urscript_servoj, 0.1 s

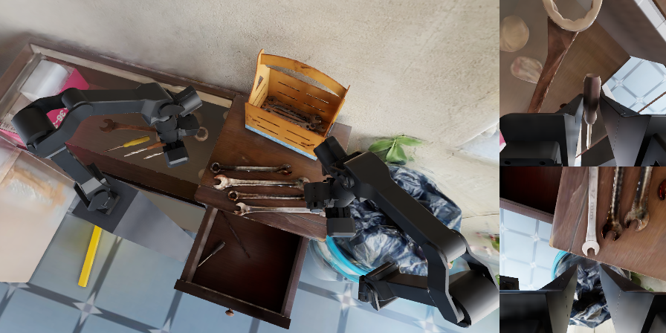R joints -51 84 59 -66 0 -62, 163 -223 92, -2 -1 -100, 95 30 -2, 26. L joints 65 96 54 -52 -1 19, 214 260 22, -5 5 -100, -78 -63 1, 16. Camera -97 -82 881, 35 11 -93, 31 -95 0
servoj([-0.8979, 1.4576, 1.0267, -1.1603, -0.0054, -1.0773]) # right
rq_move(178) # right
servoj([1.1404, 1.6687, 0.9370, -0.9111, -0.0163, 0.3357]) # left
rq_move(207) # left

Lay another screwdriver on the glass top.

rq_move(177) # right
servoj([1.1347, 1.6744, 0.9365, -0.9044, -0.0237, 0.3332]) # left
rq_move(255) # left
